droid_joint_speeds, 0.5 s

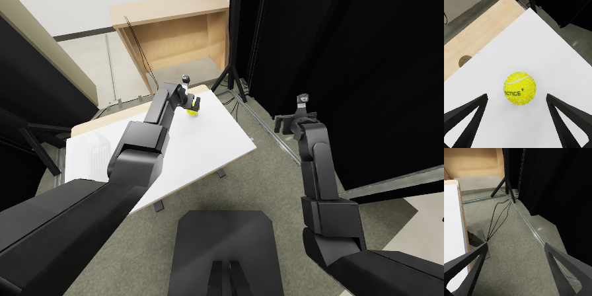R joints -8 9 0 -102 -3 1 53, 603 -253 131, 84 -5 -54, 1 -99 12, 99. L joints 42 -8 -11 53 14 -10 -64, 746 195 67, 48 -13 -87, -25 -97 1, 100. Torso joints 100. Base. Camera 219 26 545, 50 0 -86, 0 -100 1

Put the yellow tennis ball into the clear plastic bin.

[0.00, 0.00, 0.00, 0.00, 0.00, 0.00, 0.00, 0.01, 0.10, 0.02, -0.03, -0.32, -0.03, -0.03, 0.19, 0.01, 0.000, 0.000, 0.000, 0.000]
